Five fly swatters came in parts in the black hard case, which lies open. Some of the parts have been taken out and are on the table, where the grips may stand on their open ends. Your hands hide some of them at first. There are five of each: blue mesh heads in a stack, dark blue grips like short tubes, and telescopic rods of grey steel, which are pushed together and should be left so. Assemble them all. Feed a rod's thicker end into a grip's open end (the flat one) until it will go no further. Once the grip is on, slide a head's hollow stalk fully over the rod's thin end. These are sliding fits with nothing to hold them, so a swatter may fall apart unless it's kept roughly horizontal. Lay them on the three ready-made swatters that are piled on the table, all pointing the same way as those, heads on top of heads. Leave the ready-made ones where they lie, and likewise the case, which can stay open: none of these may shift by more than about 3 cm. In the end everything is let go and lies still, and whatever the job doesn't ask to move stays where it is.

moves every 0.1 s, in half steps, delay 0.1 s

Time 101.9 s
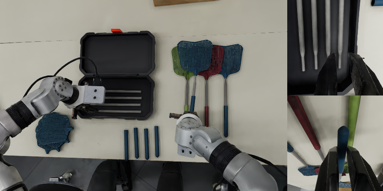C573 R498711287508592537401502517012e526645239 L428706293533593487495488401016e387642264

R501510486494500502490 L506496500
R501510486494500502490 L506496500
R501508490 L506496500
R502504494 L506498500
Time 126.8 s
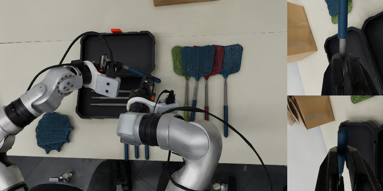C573 R469678309513550586477586454012e499627261 L454678315559572536466563430006e390640265

L512498493
L512498495
L512498493
L510498493500504500514
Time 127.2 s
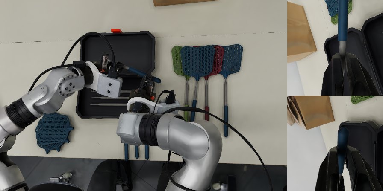C573 R469678309513550586477586454012e499627261 L455678315559572536466563430007e391640265

L510496493500504500513
L508496496500504500510
hold
hold
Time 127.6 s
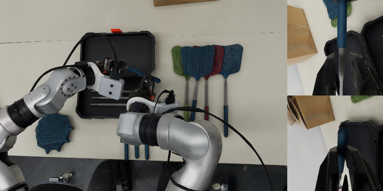C573 R469678309513550586477586454012e499627261 L456678314560572535465563431018e391639265

hold
hold
L490490499
L480482495
L459468490500500498505
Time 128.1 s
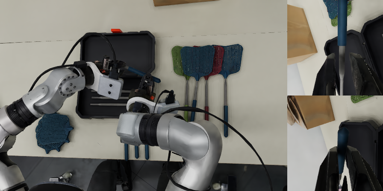C573 R469678309513550586477586454012e499627261 L455677314559572536465563431018e390639265

L449460487500502498505
L449476479496498504500
L460498472491494513500
R498504502502502506490 L454520462485486521500
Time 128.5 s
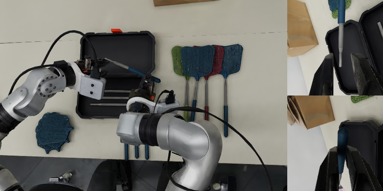C573 R469678309513550586477586454012e499627261 L446672312558573536465562430023e384636260

R496506506505502512490 L440532457482480529500e479494481
R496506504505502512490 L452528468485484521500e483500487
R496506508509502520490 L454524468487484521500
R493508510513504525490 L444526465485482525500
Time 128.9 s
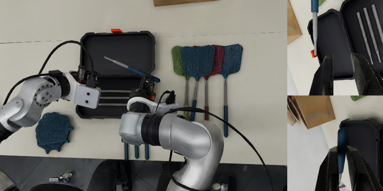C573 R469679310511549587472585456012e500629261 L438675306545583534464551422023e381634257

R495506510511504521490 L448526469487484523500
R489504513511502523490 L448532465485484525500
R491506515513502527490 L442538461483480527500
R493506510511502523490 L450530469487484523500
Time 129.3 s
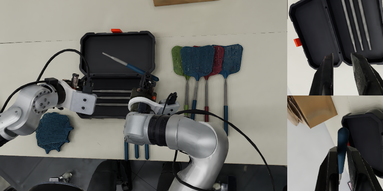C573 R468680312507544589460583462012e503632261 L430678300530590531466540415023e379632255

R490500509511502519490 L450536467485482525500
R492500508509502518490 L444540461483480529500
R496502506507502514490 L452534468487484525500
R498498504504502508490 L450538465487484525500
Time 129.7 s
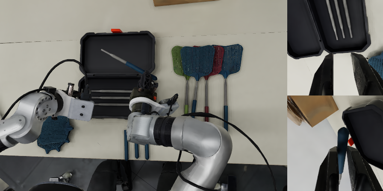C573 R467681313503540592451580466012e505636261 L422684294514596525469528409023e379631254

R500496502 L446544461485482527500
L454538466487484523500
L454542464487482525500
L452548460485480527500
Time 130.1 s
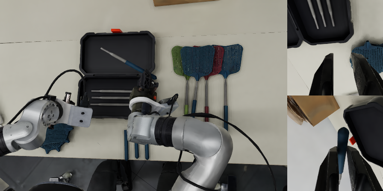C573 R466681314503539592450580468012e505637261 L415689288499598518475518405023e380631255

L456544464485484525500
L458540464485484523500
L460538466487486521500
L462538466487486519500
